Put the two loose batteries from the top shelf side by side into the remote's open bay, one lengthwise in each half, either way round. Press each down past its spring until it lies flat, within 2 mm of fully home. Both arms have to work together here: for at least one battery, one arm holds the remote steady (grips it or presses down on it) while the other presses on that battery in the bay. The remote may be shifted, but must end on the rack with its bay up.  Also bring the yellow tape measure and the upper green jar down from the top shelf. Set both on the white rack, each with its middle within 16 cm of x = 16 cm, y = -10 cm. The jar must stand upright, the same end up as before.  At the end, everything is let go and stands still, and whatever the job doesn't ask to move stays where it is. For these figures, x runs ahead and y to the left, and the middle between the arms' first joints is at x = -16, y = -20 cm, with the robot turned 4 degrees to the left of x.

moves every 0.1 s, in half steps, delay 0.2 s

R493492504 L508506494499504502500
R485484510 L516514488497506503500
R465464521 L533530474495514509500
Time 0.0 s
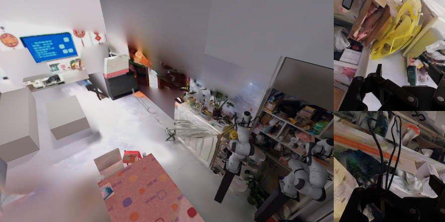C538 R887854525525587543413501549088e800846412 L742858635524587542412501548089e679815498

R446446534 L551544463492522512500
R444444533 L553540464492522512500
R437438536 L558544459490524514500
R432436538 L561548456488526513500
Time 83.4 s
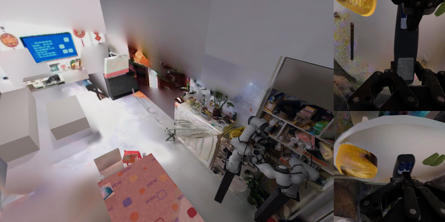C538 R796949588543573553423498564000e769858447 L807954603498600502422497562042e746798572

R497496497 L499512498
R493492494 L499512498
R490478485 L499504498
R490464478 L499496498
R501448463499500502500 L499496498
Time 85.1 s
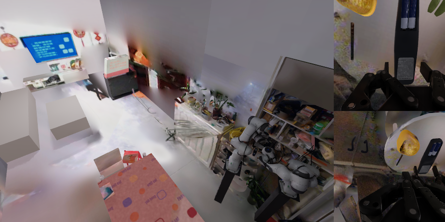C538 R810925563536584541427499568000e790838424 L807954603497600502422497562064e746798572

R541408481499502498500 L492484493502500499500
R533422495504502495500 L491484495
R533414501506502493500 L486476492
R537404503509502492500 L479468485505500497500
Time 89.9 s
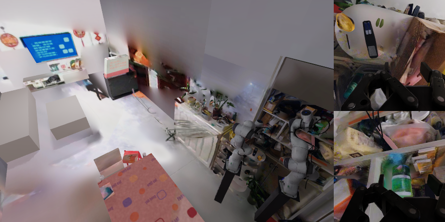C538 R877792548567573515476502597084e787815452 L780902611509599510429500570064e688791536

R535446523509510484500 L503496503
R528446519509510484500 L502498501
R525446516510510482500
R525444516510510482500
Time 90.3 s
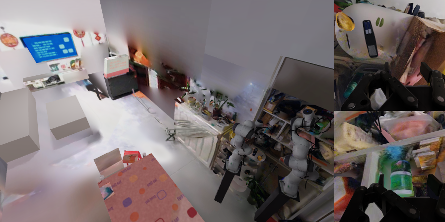C538 R882793551567573515476502597084e789812454 L780902612509599510428500570064e688791537

R525444514510510482500
R525446514509510484500
R521448513509510484500
R517446511509510484500
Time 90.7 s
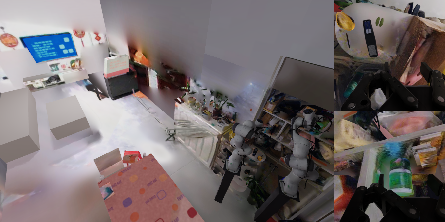C538 R884792552567573515476502597084e789811455 L780902612509599510428500570064e688791537

R512446508509510484500
R510444507509510484500
R508444507510510482500
R508444507510510482500
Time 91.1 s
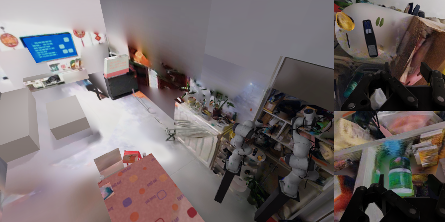C538 R886792552568572515477502597084e790811456 L780902612509599510428500570064e688791537

R505454506508508486500
R500472506505506491500
R501486504
R501496502
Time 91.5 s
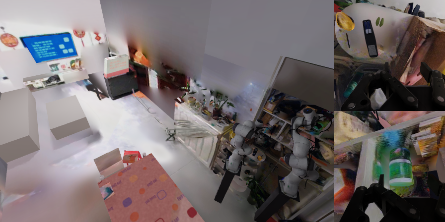C538 R886786553572567515480500598084e790811457 L780902612509599510428500570064e688791537

hold
hold
hold
hold
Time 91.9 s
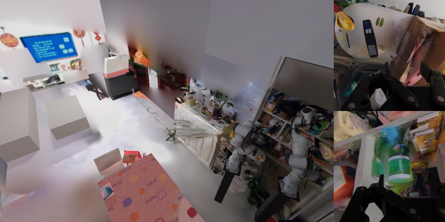C538 R887786553573567514481500598084e790810458 L780902612509599510429500570064e688791537

hold
R518512503499504504500
R536522505498508508500
R538522505498506506500
R530518505498504506500
R532518505
R530520503
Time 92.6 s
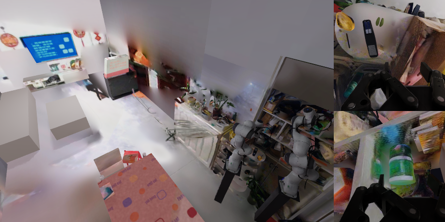C538 R892788554571569512484500599084e791808460 L780902611509599510429500570064e688791537

R533522501
R527520500
R526520497
R522518496
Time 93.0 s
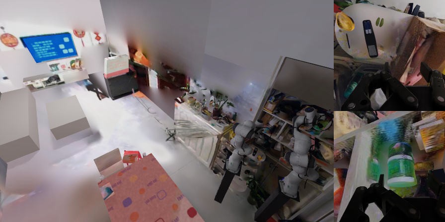C538 R895790556571569512484500599084e792807461 L780902611509599510429500570064e688791537

R523516494
R523516494
R523516494
R522516496
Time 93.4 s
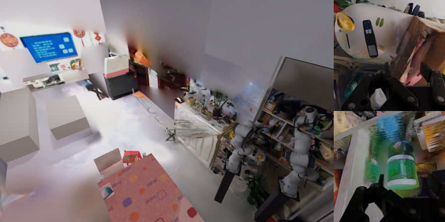C538 R898792556571569512484500599084e793806462 L780902611509599510429500570064e688791537

R520514496
R514512494
R511510493
R507508492
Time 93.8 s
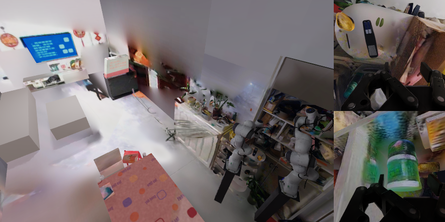C538 R900793557571569512484500599084e793806462 L780902611509599510429500570064e688791537

R505506491
R504506493
R504506493
R504504493
R502504492
R500502492
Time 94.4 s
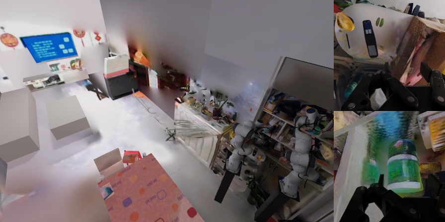C538 R901793557571569512484500599084e793806462 L780902611509599510429500570064e688791537

R500502492
R498502491
R498502491501502498460
R498502491501502498460
R498502491501502498460
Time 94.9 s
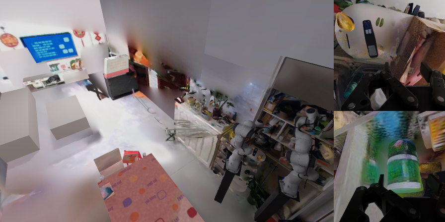C538 R901794556571569512484500599076e793806462 L780902611509599510429500570064e688791537

R497500497501500498460
R493500502500500500460
R493500504500498500460
R494500505500498500460
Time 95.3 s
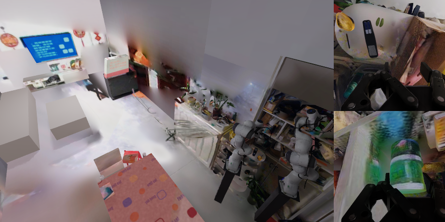C538 R902794555572569511485500599063e793806461 L780902611509599510428500570064e688791537

R494500507
R496500507
R496500507
R496500505
R497496503
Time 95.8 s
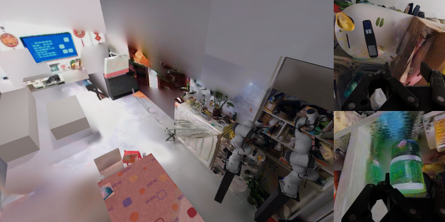C538 R901794555572569511485500599063e792807461 L780902611509599510428500570064e688791537

R495492503501500498490
R491484502
R488476498500500494490
R474470490502498492490
R461464482502496492490
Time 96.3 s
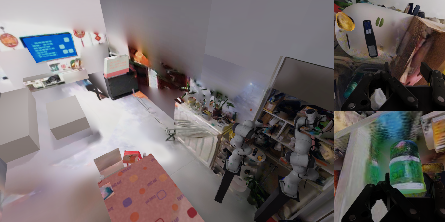C538 R900794555572568512484500599063e792807461 L780902611509599510428500570064e688791537

R440468472502490494490
R424476463499484498490
R412488453497482503490
R409498450496480505490
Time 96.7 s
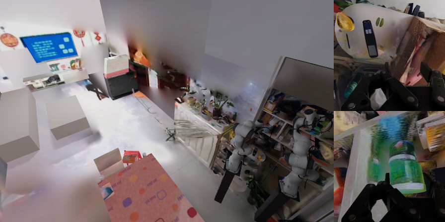C538 R893789554575565515481499598063e790811457 L780902611509599510428500570064e688791537

R419506455498482506490
R420512460498482508490
R417518463498482508490
R415520462497482510490
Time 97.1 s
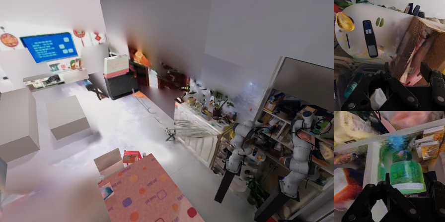C538 R880788548573565520473500596063e788816448 L780902611509599510428500570064e688791537

R414534468497482510490
R415546470497480510490
R427548478497482510490
R439564488495482511490
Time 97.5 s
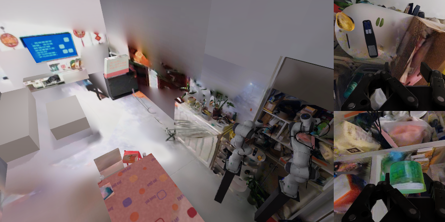C538 R868791543569568525466500594063e787822440 L780902611509599510428500570064e688791537

R446578499495482511490
R451586504492482512490
R454594507492484512490
R455596510492484512490
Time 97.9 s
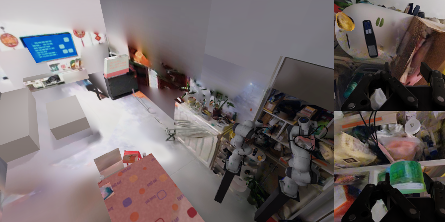C538 R859801542564571529459500591063e788828433 L780902611509599510428500570064e688791537

R457596510495484511490
R469570507498488508490
R468568509500488508490
R465572513500488508490
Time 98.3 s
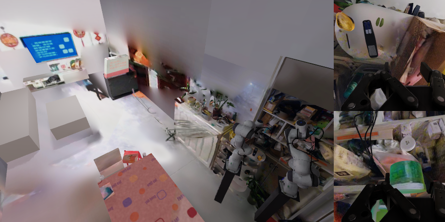C538 R854814543559575529454502589063e789832429 L780902611509599510428500570064e688791537

R461582518500486508490
R469564514500490506490
R471566514503492505490
R468570516504494507490
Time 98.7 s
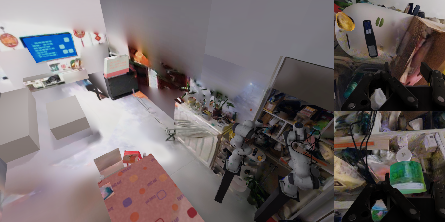C538 R850826545555578530449503586063e790836425 L780902611509599510428500570064e688791537

R463582518504494507490e520528466
R471564514505496506490e521518471
R468566516505496506490
R464572516505494506490
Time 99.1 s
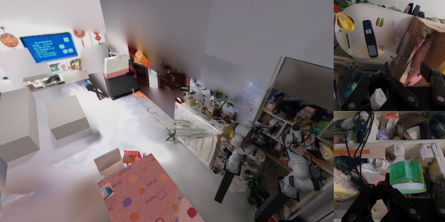C538 R847836547553579531447503585063e792839422 L780902611509599510428500570064e688791537

R461582520505496506490
R471562514505498504490
R473564513e521512477
R471568514505498504490e526508476
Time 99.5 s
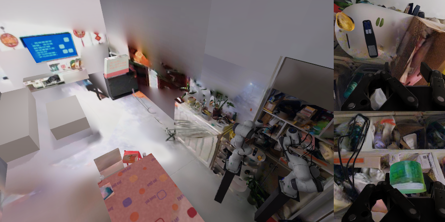C538 R843847549551580531445503583063e795840418 L780902611509599510428500570064e688791537

R463582518505496506490
R466564515502496507490
R468568517503496505490
R467570521503496505490
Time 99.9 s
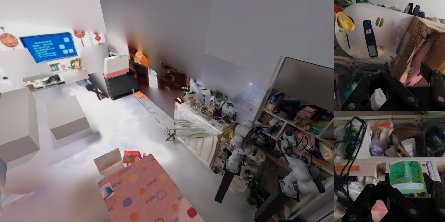C538 R840857551552579532444502583063e798842415 L780902611509599510428500570064e688791537

R463582525503496505490e519488491
R470566518503498505490e519484493
R467572521503498505490
R462578524502496507490
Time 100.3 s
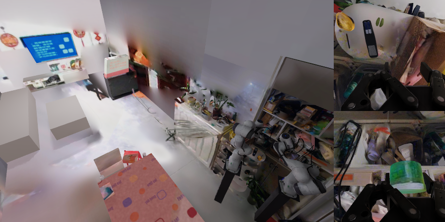C538 R838867553552578534443502582063e799843414 L780902611509599510428500570064e688791537

R455592531501496504490
R463574525
R463578525501498504490
R461582526501498504490
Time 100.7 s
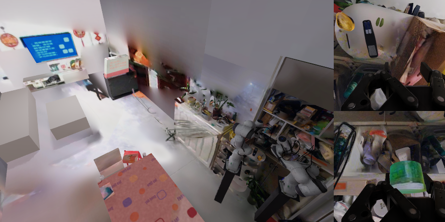C538 R835878557553576536442502582063e800842413 L780902611509599510428500570064e688791537

R458594529503498503490
R464576523
R464580523501498504490
R463584525501498504490e474474532
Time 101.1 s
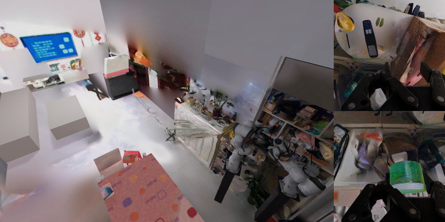C538 R832889560555574539441501581063e799841415 L780902611509599510428500570064e688791537

R462596528501498502490e463476541
R470578522
R472580525499502502490
R467584526501502504490
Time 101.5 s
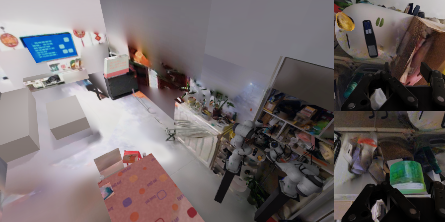C538 R829898563556571542440501580063e796840417 L780902611509599510428500570064e688791537

R460596530501500504490
R460580523498500506490
R459584525498500508490
R456588529498500508490e448492564
